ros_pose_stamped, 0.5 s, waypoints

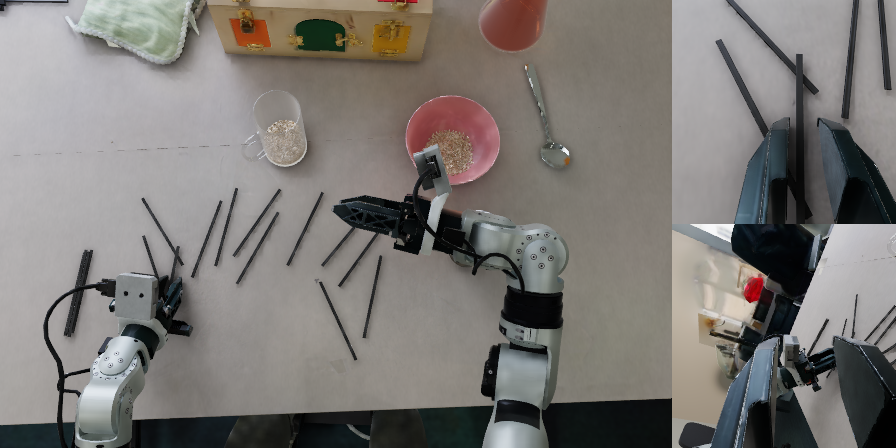R 334 3 201, 22 97 -9, 35 -16 -92, 28. L 266 250 10, 76 -12 -63, -9 -99 7, 16. Camera 158 2 860, 23 2 -97, 4 -100 -1
right_pose: {position: {x: 0.3344, y: 0.0026, z: 0.2015}, orientation: {x: -0.735, y: -0.060, z: -0.203, w: 0.644}}
right_gripper: {position: 0.0279}
left_pose: {position: {x: 0.2664, y: 0.2497, z: 0.0104}, orientation: {x: 0.903, y: -0.027, z: 0.425, w: 0.051}}
left_gripper: {position: 0.0163}

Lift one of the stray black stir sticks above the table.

right_pose: {position: {x: 0.3351, y: 0.0030, z: 0.2015}, orientation: {x: -0.736, y: -0.060, z: -0.202, w: 0.644}}
right_gripper: {position: 0.0278}
left_pose: {position: {x: 0.2636, y: 0.2482, z: 0.0028}, orientation: {x: 0.906, y: -0.027, z: 0.419, w: 0.064}}
left_gripper: {position: 0.0000}
